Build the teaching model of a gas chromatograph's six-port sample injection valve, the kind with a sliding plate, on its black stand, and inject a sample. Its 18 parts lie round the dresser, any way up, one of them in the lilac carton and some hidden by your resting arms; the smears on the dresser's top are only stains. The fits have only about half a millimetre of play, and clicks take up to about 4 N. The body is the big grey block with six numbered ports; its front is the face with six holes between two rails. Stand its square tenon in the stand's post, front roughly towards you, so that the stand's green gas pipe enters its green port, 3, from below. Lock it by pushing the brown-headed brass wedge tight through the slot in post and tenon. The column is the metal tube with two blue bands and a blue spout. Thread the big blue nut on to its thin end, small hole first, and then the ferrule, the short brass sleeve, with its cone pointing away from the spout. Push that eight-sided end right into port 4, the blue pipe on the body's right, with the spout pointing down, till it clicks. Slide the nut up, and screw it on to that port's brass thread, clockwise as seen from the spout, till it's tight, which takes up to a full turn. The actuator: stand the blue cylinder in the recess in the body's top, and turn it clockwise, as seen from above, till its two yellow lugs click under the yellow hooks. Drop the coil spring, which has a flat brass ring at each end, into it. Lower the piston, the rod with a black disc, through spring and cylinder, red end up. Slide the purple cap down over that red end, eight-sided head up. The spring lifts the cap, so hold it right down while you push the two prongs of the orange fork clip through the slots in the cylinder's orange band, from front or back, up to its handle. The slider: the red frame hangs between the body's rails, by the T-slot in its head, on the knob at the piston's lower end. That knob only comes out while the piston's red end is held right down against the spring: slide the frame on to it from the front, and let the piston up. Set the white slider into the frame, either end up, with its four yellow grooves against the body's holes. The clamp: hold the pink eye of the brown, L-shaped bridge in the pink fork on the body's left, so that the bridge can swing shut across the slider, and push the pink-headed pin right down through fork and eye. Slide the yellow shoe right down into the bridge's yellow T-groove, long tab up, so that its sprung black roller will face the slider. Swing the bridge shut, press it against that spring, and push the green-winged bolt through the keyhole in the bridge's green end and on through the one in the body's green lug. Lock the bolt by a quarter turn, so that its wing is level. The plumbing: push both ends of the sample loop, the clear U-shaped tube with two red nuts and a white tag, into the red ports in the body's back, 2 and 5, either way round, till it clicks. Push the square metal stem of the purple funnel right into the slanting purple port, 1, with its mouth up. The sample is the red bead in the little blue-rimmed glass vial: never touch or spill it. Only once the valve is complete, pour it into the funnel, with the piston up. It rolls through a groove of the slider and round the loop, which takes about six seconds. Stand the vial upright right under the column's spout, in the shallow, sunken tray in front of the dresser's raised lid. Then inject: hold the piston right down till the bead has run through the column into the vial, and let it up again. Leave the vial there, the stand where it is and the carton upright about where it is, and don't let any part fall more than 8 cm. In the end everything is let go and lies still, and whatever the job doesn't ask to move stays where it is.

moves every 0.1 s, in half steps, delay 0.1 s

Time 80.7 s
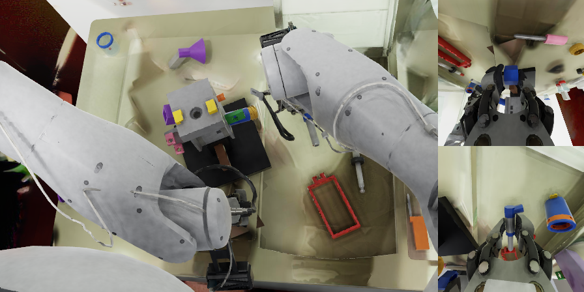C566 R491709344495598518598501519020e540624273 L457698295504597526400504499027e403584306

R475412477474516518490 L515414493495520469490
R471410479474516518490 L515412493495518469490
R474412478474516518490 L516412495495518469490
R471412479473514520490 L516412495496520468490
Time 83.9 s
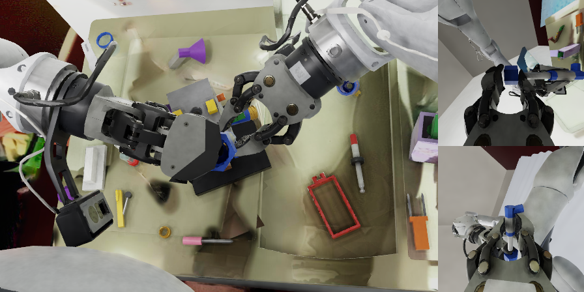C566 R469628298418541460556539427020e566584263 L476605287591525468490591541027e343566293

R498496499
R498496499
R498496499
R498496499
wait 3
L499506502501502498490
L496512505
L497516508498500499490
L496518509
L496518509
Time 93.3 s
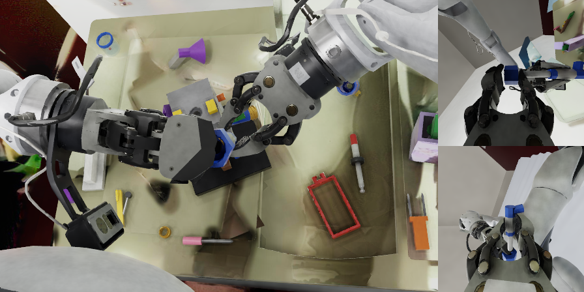C566 R469629298418541460556539427019e566584263 L475605288596517478493591542027e339569291

R498494499 L498524503498498506490
R498494499 L496524502498498506490
R498494499 L493524503498498506490
R498494499 L492522504498498506490
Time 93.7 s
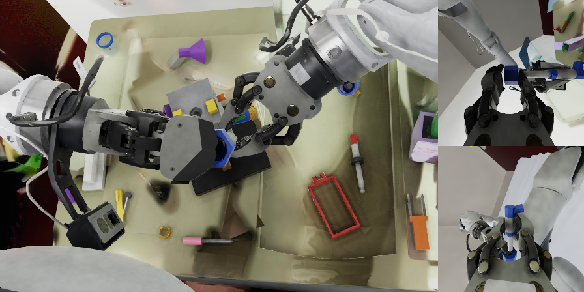C566 R470629298419542460556539427019e566584263 L475605288596517478494591542027e340569291

R498494499 L493522507497498508490
R498494499 L497522508497498508490
R498494499 L500522507498498506490
R498494499 L497526508498498506490
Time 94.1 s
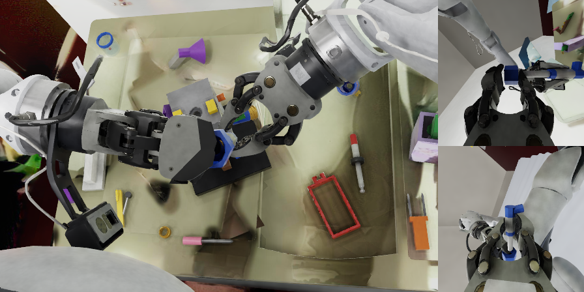C566 R470629298418542460556539427019e566584263 L475605288596517478493591541027e339569291

R497494498 L494530508498498506490
R497494498 L494528508498498506490
R497494498 L494528508500498507490
R497494498 L495528506499498509490
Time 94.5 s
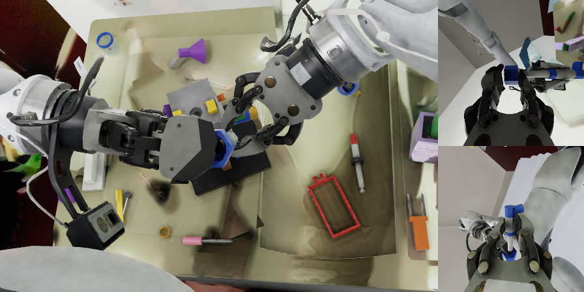C566 R470629298418542460556539427019e566584263 L475605288596516477494591542027e340569291

R497492498 L495528506497498508490
R497492498 L494528508497496508490
R497492498 L494528508497496508490
R497492498 L495528506497498508490
R497492498 L495528506499498509490
R497492498 L494528508499498509490
R497492498 L494528508497498508490
R497492498 L494528508497496508490
R497492498 L495526506497496508490
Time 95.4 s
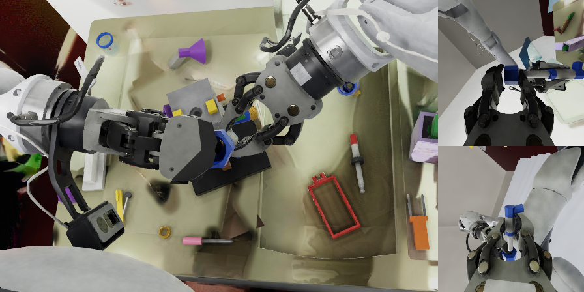C566 R470630298419542460556539427019e566584263 L475606288596516477494591542027e340569291

R497492498 L495526506499496509490
R497492498 L495528506499498509490
R497492498 L494526508497498508490
R497492498 L494526508498498506490
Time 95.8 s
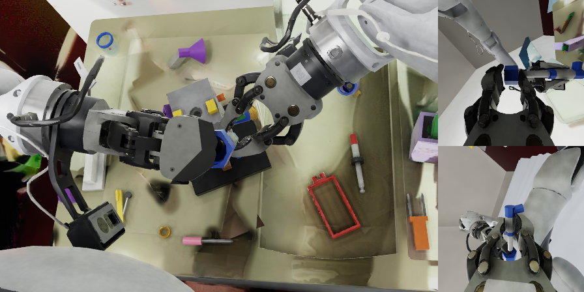C566 R470630298419542460556539427019e566584263 L475606288596517477494591542027e340569291

R497492498 L495526506498498506490
R497492498 L495526506497496508490
R497492498 L494526508499496509490
R497492498 L495526506499498509490
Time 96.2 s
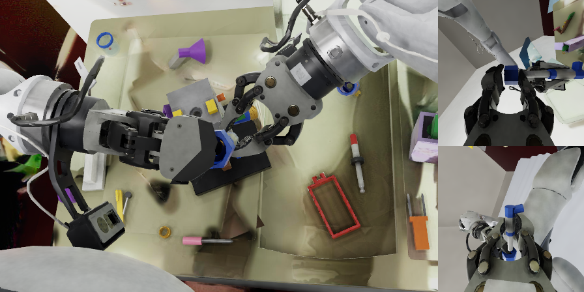C566 R470630298419542460556539427019e566584263 L475606288596516477494591542027e340569291

R497492498 L495526506497498508490
R497492498 L494526508497498508490
R497492498 L494526508498498506490
R497492498 L496520505500498507490
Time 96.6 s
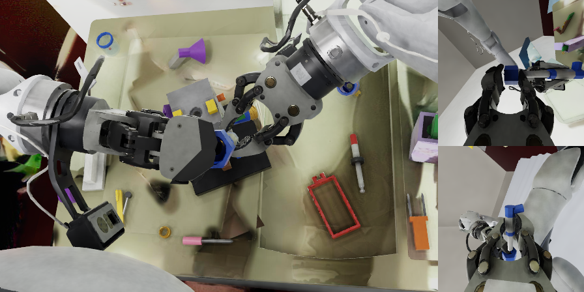C566 R470630298419542460556539427019e566584263 L475606288596517477494591541027e340569291

R497492498 L498516503499496509490
R497492498 L497510500497496508490
R496492499 L497506498
R497494500 L498510499
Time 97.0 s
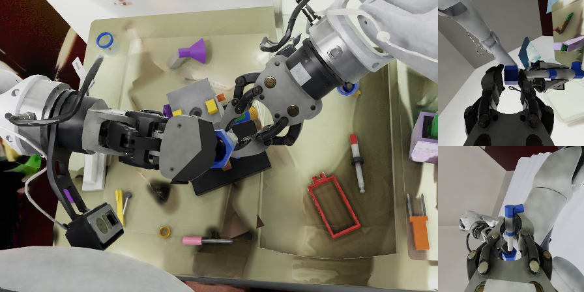C566 R470629298418541460556539427019e566584263 L475605288596518478493591541027e339569291

L497512500
L497514500
L497514500
L497514500
L497514500
L497516500
L497516500
L497516500
L497516500
L497516500
L497516500
L497516500
L498518499
L498520499
L498520499
L498518499
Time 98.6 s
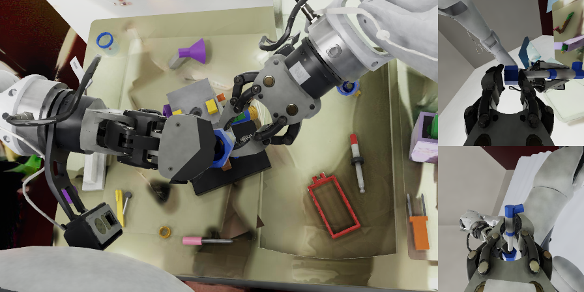C566 R469628298418541459556539427019e566584263 L475604288596518479493591541027e339568290

L498518499
L498518499
L498518499
L498518499
L498518499
L498518499
L498518499
L498518499
L498518499
L498518499
L498518499
L498520499501500506490
L498520499500500507490
L498518499498500506490
L498518499498500506490
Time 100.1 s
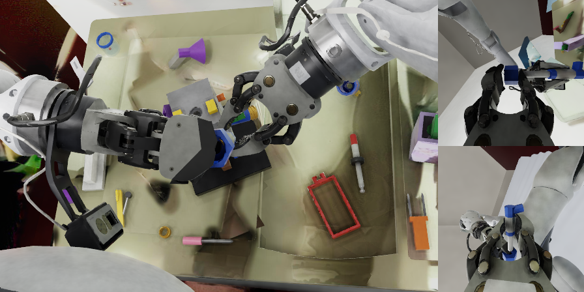C566 R469628298418541459556539427020e566584263 L475605288596518479492591542027e339568290

L498518499498500506490
L498518499
L498518499
L498518499
L498518499
L498518499
L498518499
L498518499
L498518499
L498518499
L498518499
L498520499500500507490
L500520500500498507490
L500520500500498507490
L498520499498500506490
L497518500498500506490
L497518500498500506490
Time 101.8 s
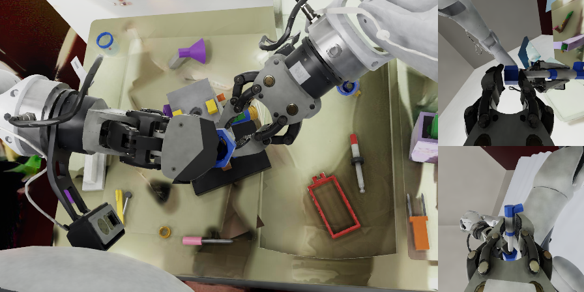C566 R469629298418541460556539427020e566584263 L476605288596518479492591542027e340568291

L497520500498500506490
L497520500498500506490
L497518500498500506490
L497518500498500506490
L497518500498500506490
L497518500498500506490
L497518500
L497518500
L497518500
L497526500501498508490
L498532503502496511490
L498534503499496512490
L495534504497498508490
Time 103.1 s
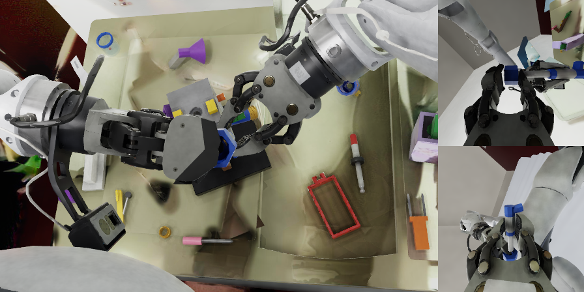C566 R470629298418542460556539427020e566584263 L476605288596520480490590543027e340568291

L493532503497498508490
L492532501497498508490
R500496497 L492530504496498509490
R500496497 L493530507496498509490
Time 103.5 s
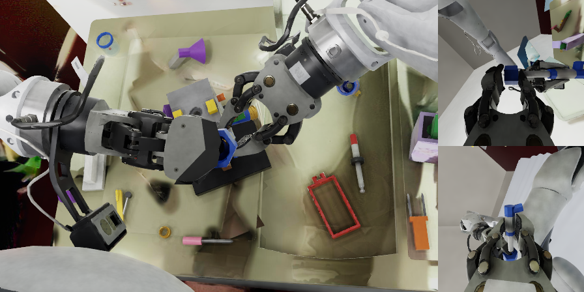C566 R470629299419542460556539427020e566584263 L476605288596520480491590543027e340568291

R500496497 L496532505499498509490
R500496497 L499532504499498509490
R500496497 L498532503497498508490
R497496498 L494534501496498509490
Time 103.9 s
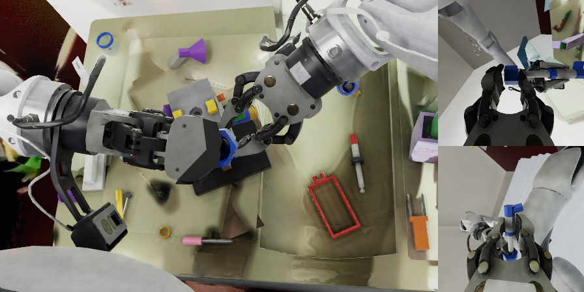C566 R470629299419542460556539427020e566584263 L476606288596520480490590543027e340568291

R497494498 L492536504497498508490
R497494498 L491538506499498509490
R497494498 L493536507497498510490
R498492496 L493534507496498509490
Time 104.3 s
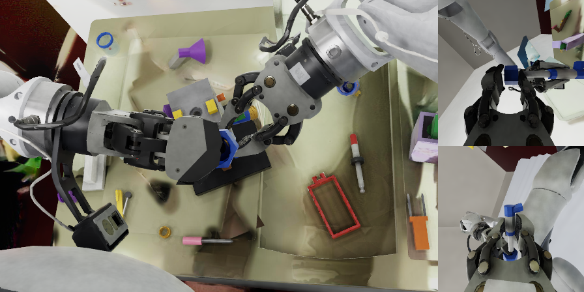C566 R470630299419542460556539427020e566584263 L476606288596519480491590543027e340568291

R498492496 L493534507496498509490
R498492496 L493534507496498509490
R498492496 L494534505497498510490
R498492496 L494534505497498510490
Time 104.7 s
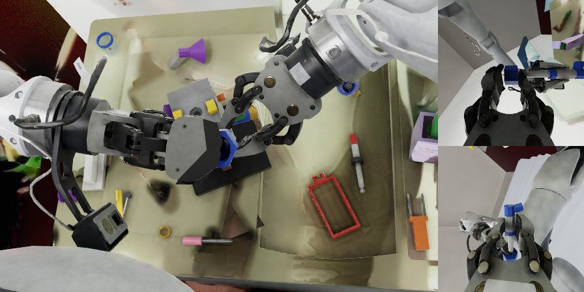C566 R470630299419542460556539427020e566584263 L476606288596519480491590543027e340568291

R498492496 L494534505497498510490
R498492496 L494534505497498510490
R498492496 L493534507497498510490
R498492496 L493534507497498510490
R498492496 L494534505497498510490
R498492496 L494532505496496509490
R498492496 L494532505496496509490
R498492496 L493528503499498509490
R498492496 L494522501499498509490
R498492496 L495518496499498509490
R497492498 L496512495497498508490
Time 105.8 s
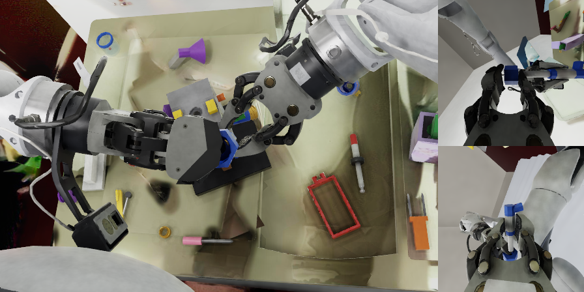C566 R470630299419542460556539427020e566584263 L476606288596520480490590543027e340568291

R498492499 L497514498497498508490
R500494500 L497518498498500506490
R500496500 L497518498498500506490
L497518498498500506490
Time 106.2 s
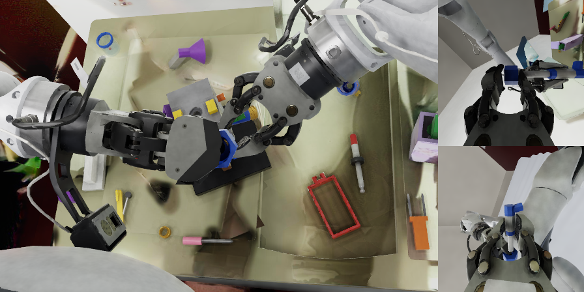C566 R469629298418541459556539427020e566584263 L476605288596521481489590542027e340567291

L496518499498500506490
L496518499498500506490
L497518498498500506490
L497520498498500506490
L496520499498500506490
L496520499498500506490
L496520499498500506490
L496520499498500506490
L496520499498500506490
L497524500497498508490
L499528502496496509490
L497528500497496510490
L496526499499498509490
L496526499497500508490
L496526499497500508490
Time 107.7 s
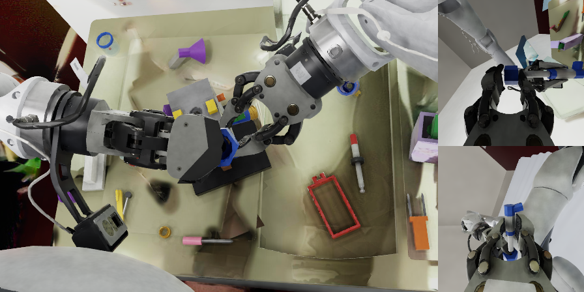C566 R470629298418541460556539427020e566584263 L476605288596521482488590542027e340567291

L496526499497500508490
L496526499497500508490
L496526499497500508490
L496526499497500508490
L496526499497500508490
L496526499497500508490
L496526499497500508490
L496526499497500508490
L496526499497500508490
L496526499499500509490
L497526500499500509490
L497526500499500509490
L496526499499500509490
L496526499497498508490
L496526499497498508490
L496526499497500508490
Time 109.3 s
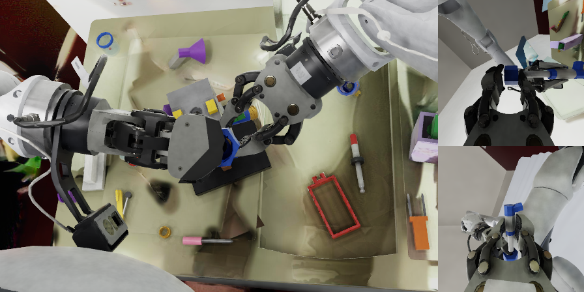C566 R470629298418541460556539427020e566584263 L477605288596522481488590542027e340567291

L496526499497500508490
L496526499497500508490
L496526499497500508490
L496526499497500508490
L496526499497498508490
L496526499497498508490
L496526499497500508490
L496526499497500508490
L496526499497500508490
L494530501497498510490
L494534501495498514490
L496534499495500514490
